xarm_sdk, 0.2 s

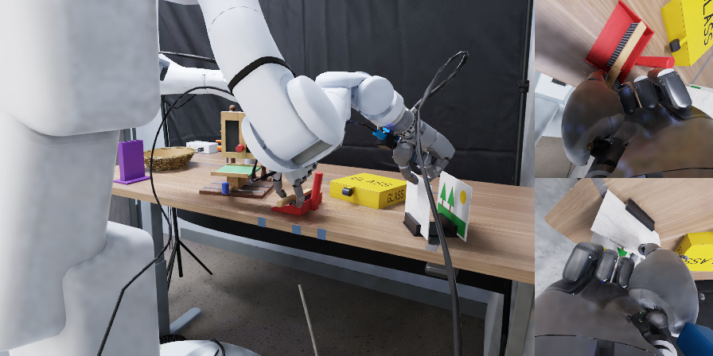R 398 -471 114, 24 12 -96, -42 91 0, 0, tips -40 -161 228, -38 -166 228, -20 -146 137, 1 -147 132, 19 -153 122. L 348 -167 39, 41 27 -87, 1 -96 -29, 16, tips -32 157 230, -32 182 232, -8 146 136, 12 148 131, 31 154 121. Camera -554 -615 336, 85 48 -23, 50 -87 1
right.set_servo_cartesian([398.4, -470.8, 114.1, 179.8, 15.7, -155.3])
right.set_gripper_position(0)
right.move_thumb(-40.3, -161.3, 227.9)
right.move_index(-37.8, -166.4, 228.4)
right.move_middle(-20.3, -145.7, 137.0)
right.move_ring(0.6, -146.8, 132.2)
right.move_little(19.5, -153.4, 121.9)
left.set_servo_cartesian([347.8, -167.4, 39.4, -161.5, -23.1, -7.0])
left.set_gripper_position(144)
left.move_thumb(-32.0, 156.6, 229.9)
left.move_index(-31.7, 182.4, 231.5)
left.move_middle(-7.9, 146.2, 136.5)
left.move_ring(12.5, 147.8, 130.6)
left.move_little(31.0, 153.5, 120.7)

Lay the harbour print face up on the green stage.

right.set_servo_cartesian([399.6, -471.0, 145.5, 180.3, 16.2, -153.2])
left.set_servo_cartesian([347.6, -167.5, 39.2, -161.5, -23.1, -7.0])
left.set_gripper_position(253)
left.move_thumb(-34.2, 152.4, 231.7)
left.move_index(-32.3, 184.2, 232.1)
left.move_middle(-7.9, 146.3, 136.3)
left.move_ring(12.4, 147.8, 130.5)
